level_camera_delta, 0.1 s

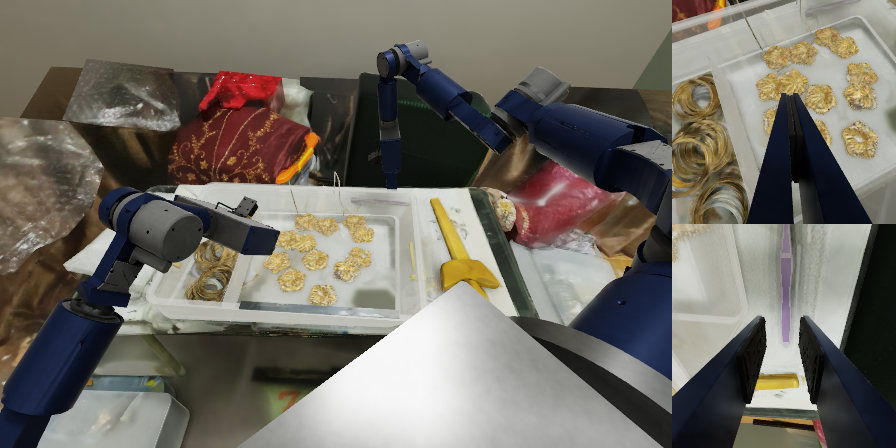R 147 542 683, 15 99 -6, 7 5 100, 24. L -144 470 439, 29 75 59, 89 1 -46, 0. Base. Head -35 46. Camera 619, 0 71 70, 100 1 0

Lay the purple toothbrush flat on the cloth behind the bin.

R499489500500500500499 B500500500 E500500
